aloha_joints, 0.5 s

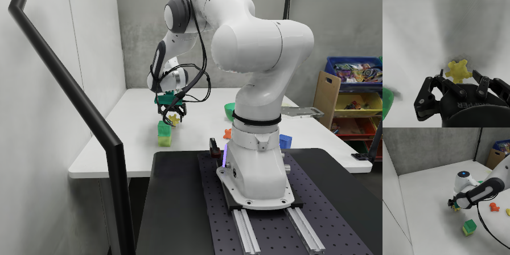R joints 25 64 -7 -82 3 152 35, 691 224 32, 14 -4 -99, 24 97 0, 88. Camera -608 197 555, 92 -5 -40, -5 -100 0
[0.434, 1.110, -0.125, -1.427, 0.046, 2.645, 0.605, 1.00]

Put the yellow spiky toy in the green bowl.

[0.433, 1.117, -0.123, -1.416, 0.049, 2.646, 0.605, 0.95]
